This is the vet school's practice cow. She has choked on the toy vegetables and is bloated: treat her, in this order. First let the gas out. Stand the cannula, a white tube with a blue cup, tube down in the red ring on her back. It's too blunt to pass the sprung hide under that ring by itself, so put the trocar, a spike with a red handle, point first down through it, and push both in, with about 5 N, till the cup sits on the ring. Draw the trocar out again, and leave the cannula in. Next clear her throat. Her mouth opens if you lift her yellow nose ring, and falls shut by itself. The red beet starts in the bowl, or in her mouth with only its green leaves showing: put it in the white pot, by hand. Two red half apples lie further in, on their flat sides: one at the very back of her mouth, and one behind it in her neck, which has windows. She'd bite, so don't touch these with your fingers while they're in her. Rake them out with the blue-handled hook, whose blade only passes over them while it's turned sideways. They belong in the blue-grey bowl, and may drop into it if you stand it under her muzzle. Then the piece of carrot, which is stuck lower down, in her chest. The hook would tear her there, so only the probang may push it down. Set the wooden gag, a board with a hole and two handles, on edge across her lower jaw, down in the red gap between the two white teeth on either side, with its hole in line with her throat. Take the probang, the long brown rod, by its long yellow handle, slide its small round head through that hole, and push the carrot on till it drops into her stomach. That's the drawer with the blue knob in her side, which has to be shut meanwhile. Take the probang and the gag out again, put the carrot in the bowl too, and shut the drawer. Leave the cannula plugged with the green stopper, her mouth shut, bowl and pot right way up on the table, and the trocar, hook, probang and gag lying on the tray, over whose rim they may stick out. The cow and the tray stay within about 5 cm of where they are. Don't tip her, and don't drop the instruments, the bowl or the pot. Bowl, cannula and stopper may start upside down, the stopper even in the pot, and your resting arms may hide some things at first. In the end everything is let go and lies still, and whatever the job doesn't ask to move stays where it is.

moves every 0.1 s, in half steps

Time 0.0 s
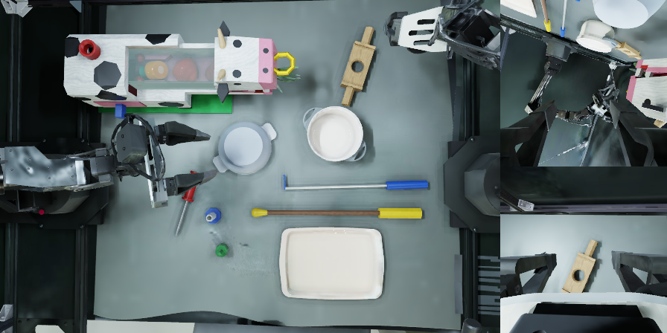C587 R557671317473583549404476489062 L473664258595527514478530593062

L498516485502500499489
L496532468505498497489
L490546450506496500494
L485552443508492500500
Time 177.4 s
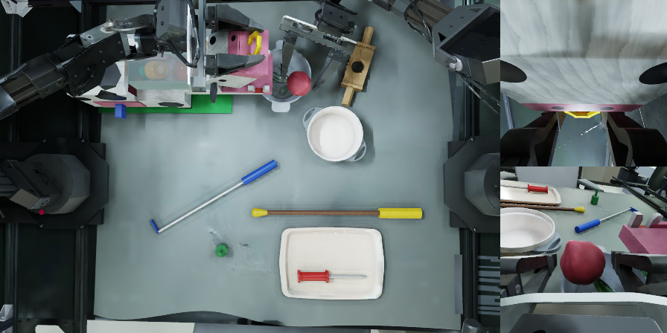C587 R512694295467533411594519472061 L496646300600509498502502600040

R498502483
R499504489
R500506498
R500506498
R500506498
R500506498
R500506498
R500506498
R500506498
R500506498
R500506498
R500506498
R502506499
R500506498
R500506498
R500506498
R500506498
R500506498
R500506498
R500504498
R500504498
R500504498
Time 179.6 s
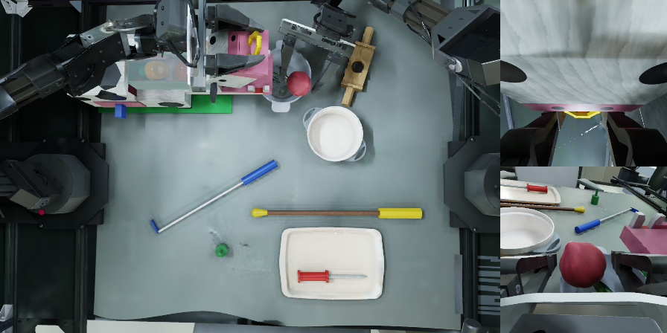C587 R511694294467533411594519472061 L496646300600509498502502600040

R503506497
R500502498
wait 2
R502500500498500500494
R502500500498500500494
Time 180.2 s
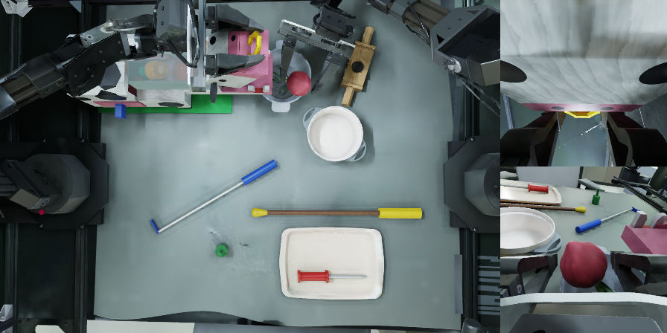C587 R511695293468533411594518472058 L496646300600509498502502600040

R502500500498500500488
R501500502500500500488
R500498502500502500488
R500500502500502498488
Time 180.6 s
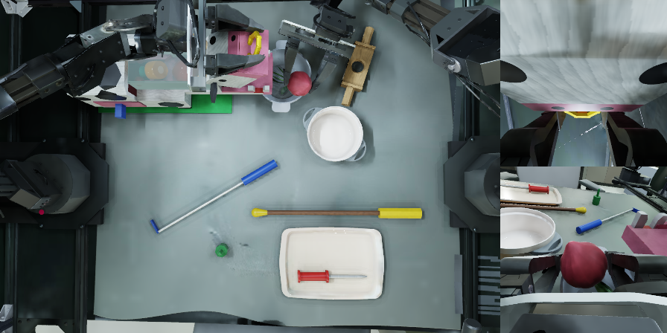C587 R511695293468532411594518473046 L496646300600509498502502600040

R500500502500502498488
R501500502500500500488
R500500502500502500494
R513478499500502500494
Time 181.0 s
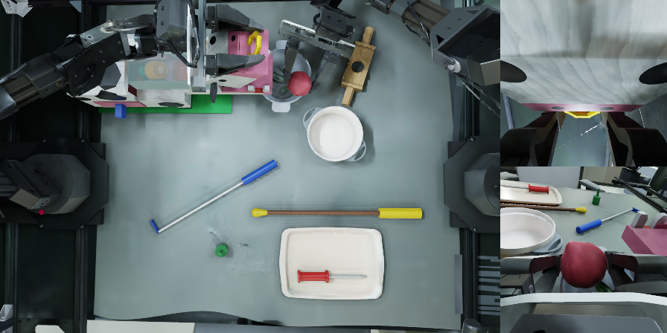C587 R512695293468532411594518473045 L496646300600509498502502600040

R526454496500502500494
R535432492502500500504
R536418495
R536416495
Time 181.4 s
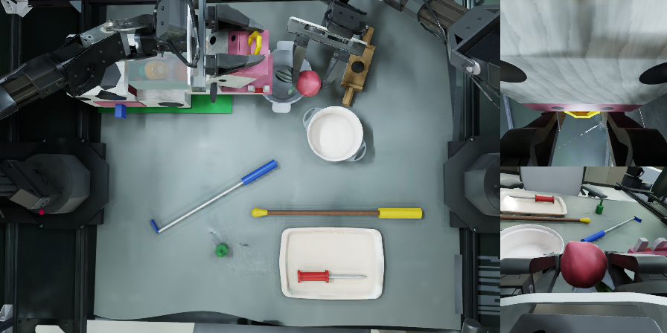C587 R516685291469533411595518474045 L496646300600509498502502600040

R534416494
R532426489507502496500
R529436484517502490500
R524454479526502486500
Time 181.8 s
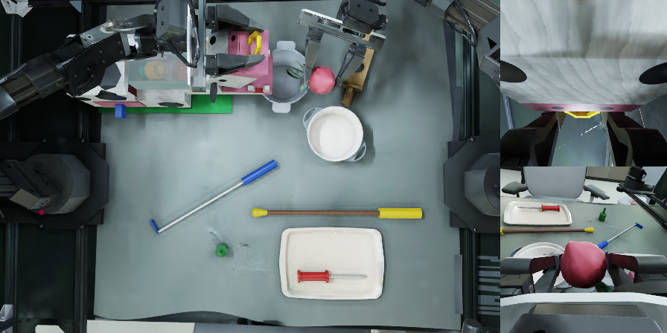C587 R521674289470539413595517474045 L496646300600509498502502600040

R519466480535502484500
R514478479537500483500
R510486478539500483500
R510492478540500481500
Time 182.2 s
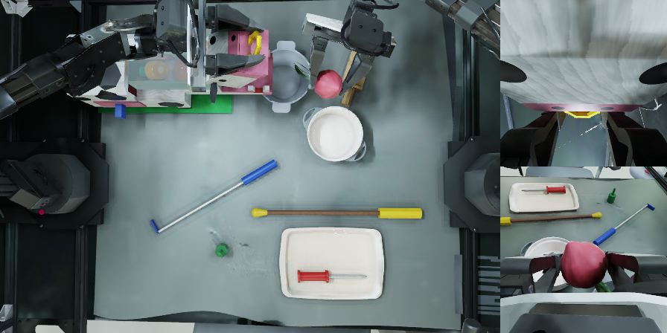C587 R523670286475560424597512478045 L496646300600509498502502600040

R509496480542502482500
R509498482541502483500
R510500484541502483500
R510502486541502483500
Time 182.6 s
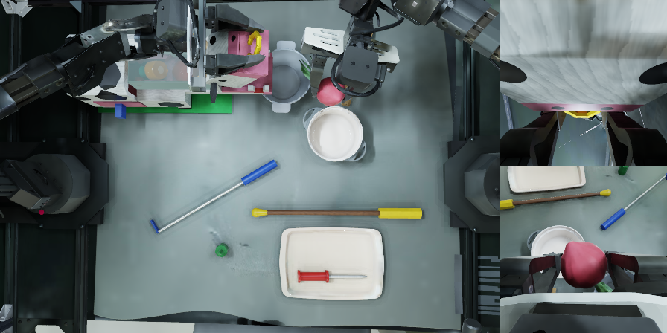C587 R524670283482579442598507479045 L496646300600509498502502600040

R510504484539500483500
R512506484541500483500
R512504486541500483500
R512506486541500483500
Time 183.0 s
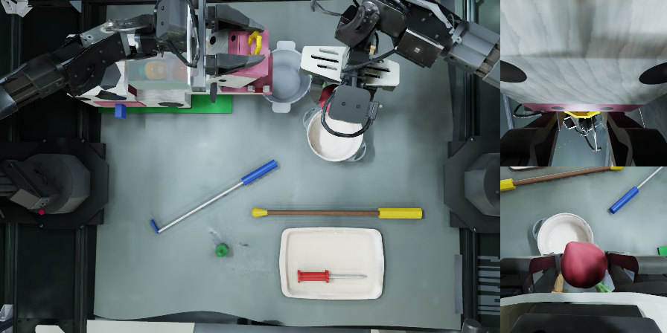C587 R525670280491592463598502480045 L496646300600509498502502600040

R512506486541500483500
R514508487543500484500
R513508489543500486500
R513508489543498486500
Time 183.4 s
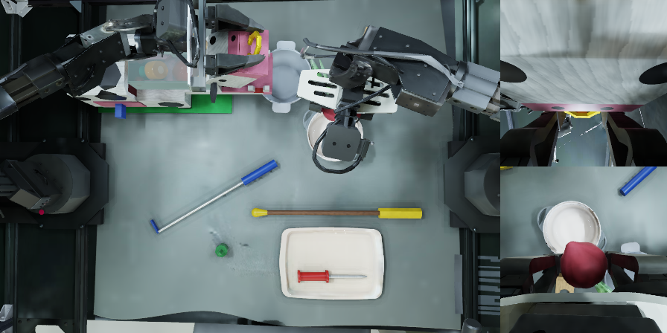C587 R527671277500599487598498480045 L496646300600509498502502600040

R513508491543498486500
R515510491545498486500
R515512491545498486500
R515514491544498488500
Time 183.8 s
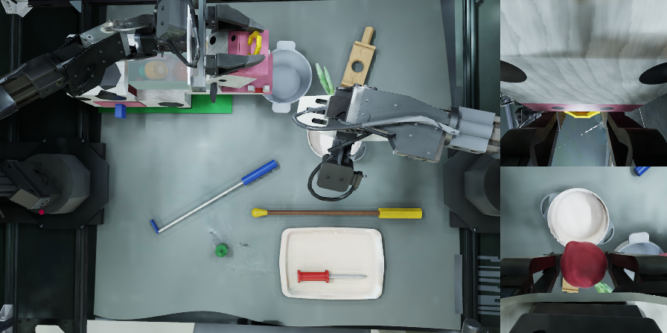C587 R529672275508599512597495478045 L496646300600509498502502600040

R515514491544498488500
R515522491542496488500
R516530494541496485500
R514542495536496486500
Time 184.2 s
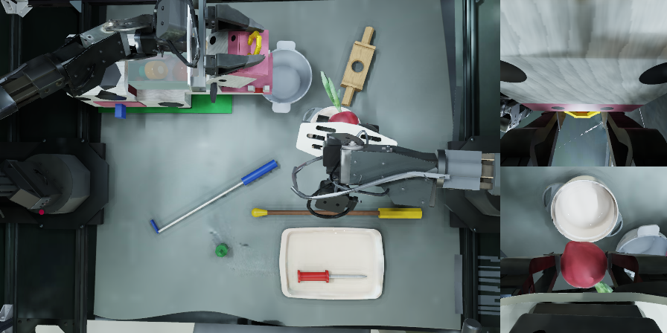C587 R531675272514593535597494477045 L496646300600509498502502600040

R513550497530496487500
R510542500521496491500
R507538504512496495500
R505534505507496496500
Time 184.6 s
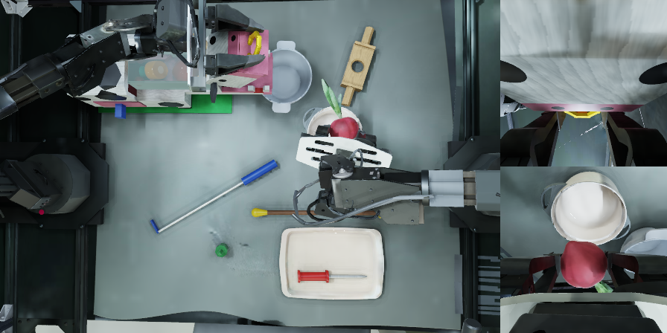C587 R532680271516588545597494477045 L496646300600509498502502600040

R505534505505498497500
R505530505
R503528503
R503524503
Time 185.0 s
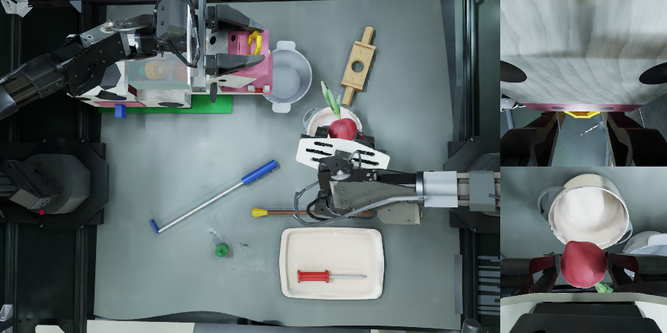C587 R532684271516587546597494477045 L496646300600509498502502600040

R501514502
R501506502500500498500
R501504502
R500504502
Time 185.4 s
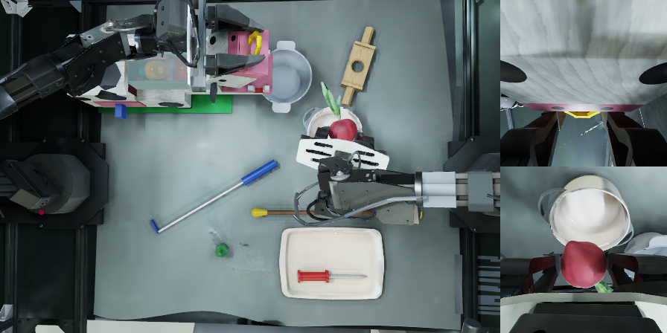C587 R533684271517587546597493477045 L496646300600509498502502600040

R499504504
R499504504
R499504504
R499504504
R499504504
R499504504
R499504504
R499502504
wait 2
R500506502500498500506
R501512502
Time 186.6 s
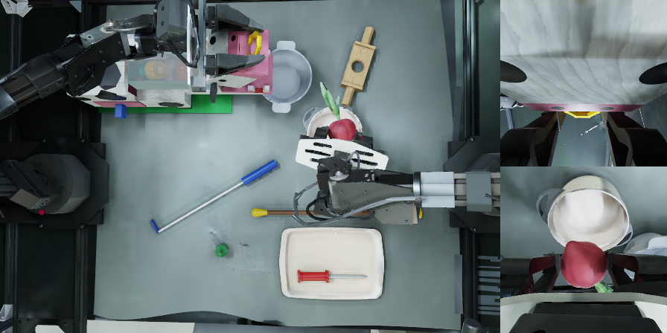C587 R532685271516587546597494477046 L496646300600509498502502600040

R504518501
R508522500
R510522500501502496500
R510522500
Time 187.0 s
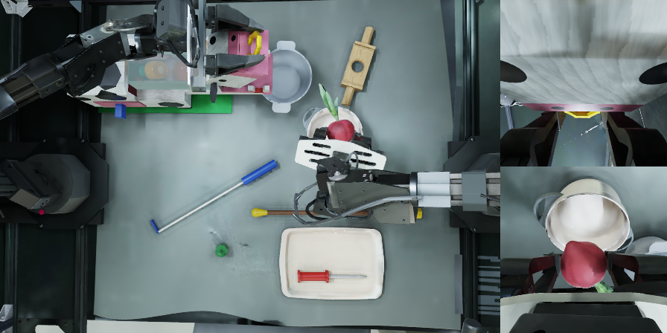C587 R532688271516587546597494477046 L496646300600509498502502600040

R510522502
R508520502499500496500
R508518502
R508520502
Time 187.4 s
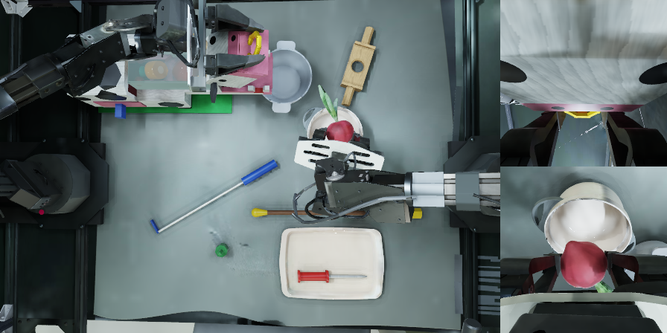C587 R532690271517587546597493478046 L496646300600509498502502600040

R510520502
R510522502
R510522502
R508522502
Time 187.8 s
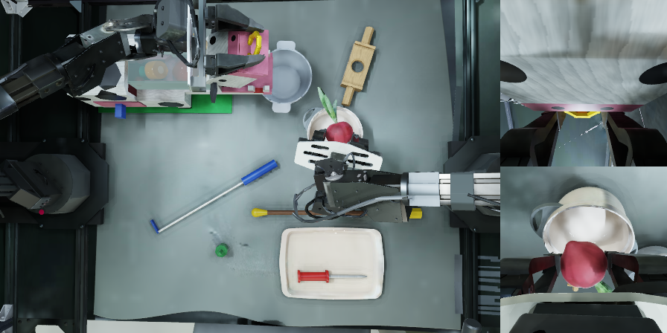C587 R533693271517587546597493478046 L496646300600509498502502600040

R508516502
R508518502
R510520502
R510522502
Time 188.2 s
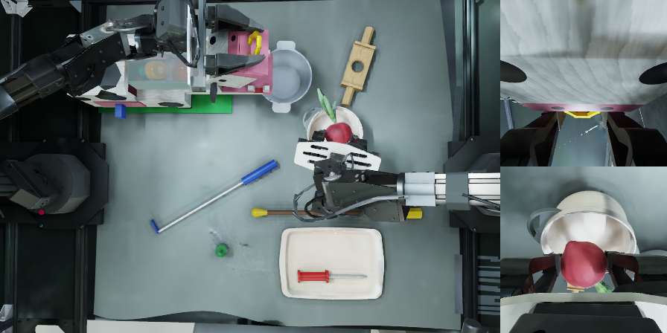C587 R533696271517587546597493478046 L496646300600509498502502600040

R510522502
R507520504
R509520504
R510516502
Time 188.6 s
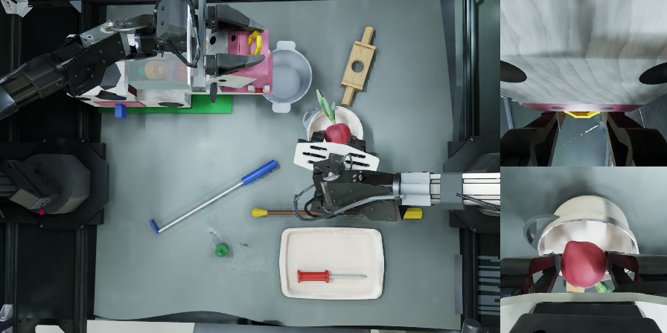C587 R533698271517587546597493478046 L496646300600509498502502600040

R510516502
R510520502
R510524502
R510524500
